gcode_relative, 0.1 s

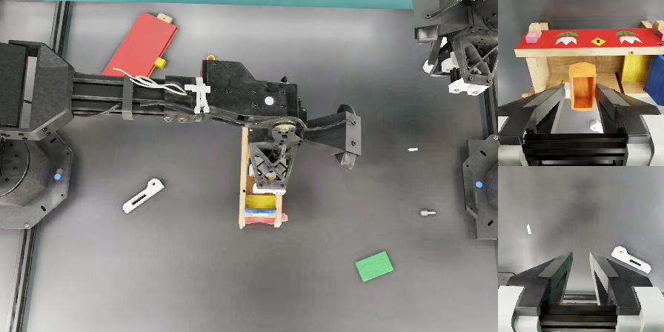R 175 -270 152, -1 21 -98, 100 1 -1, 17. L 21 5 118, -1 9 -100, -100 0 1, 29. Camera -173 14 812, 25 2 -97, 3 -100 -1

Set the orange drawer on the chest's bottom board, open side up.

T1 G91 G1 X0.0 Y0.0 Z0.0 A0.0 B0.0 C0.0 S18.0
T2 G91 G1 X0.0 Y0.0 Z0.0 A0.0 B0.0 C0.0 S0.0
